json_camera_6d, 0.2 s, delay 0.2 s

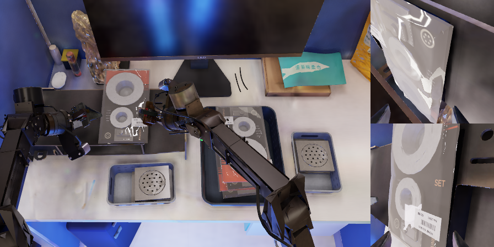R -99 -17 982, -68 -5 73, 71 19 68, 54. L -257 -16 984, 62 -12 77, -72 29 63, 55. Camera 1005, 0 -51 -86
{"right": {"position": [-0.099, -0.017, 0.982], "rotation": [0.174, -0.980, 0.096, 0.712, 0.192, 0.675], "gripper": 0.054}, "left": {"position": [-0.257, -0.016, 0.984], "rotation": [0.302, 0.949, -0.093, -0.722, 0.292, 0.628], "gripper": 0.055}}

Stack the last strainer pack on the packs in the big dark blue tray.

{"right": {"position": [-0.097, -0.018, 0.985], "rotation": [0.175, -0.981, 0.089, 0.721, 0.189, 0.666], "gripper": 0.055}, "left": {"position": [-0.257, -0.016, 0.984], "rotation": [0.302, 0.949, -0.093, -0.722, 0.291, 0.628], "gripper": 0.056}}
